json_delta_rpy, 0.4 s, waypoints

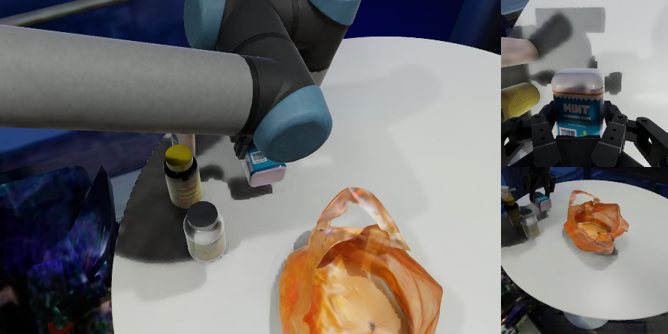R 509 123 70, -26 3 -96, 96 -10 -26, 55. Camera 326 -328 730, 19 53 -83, 94 -34 0

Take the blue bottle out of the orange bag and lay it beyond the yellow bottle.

{"arm": {"position": {"x": 0.1, "y": 0.9, "z": -32.5}, "rotation": {"roll": -0.2, "pitch": 0.0, "yaw": 6.0}, "grip": 0.18}}
